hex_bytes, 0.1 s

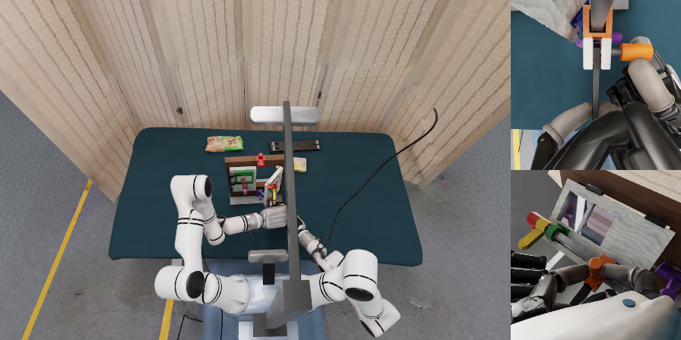R 112 1108 485, -67 -44 60, 2 80 60, 13, tips 14 97 114, 5 114 148, -8 78 94, -25 82 77, -43 76 77. L 79 1111 433, 2 99 15, 100 -2 5, 5, tips 15 98 108, 43 106 137, 34 75 79, 51 74 70, 61 80 51. Camera 1255, 0 86 51, 100 0 0

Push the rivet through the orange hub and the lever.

7FB8047FD8248057EBFFF8008008008008008008008008008008008008008008008047F88068058007FAFFF800800800800800800800800800800800800800800800
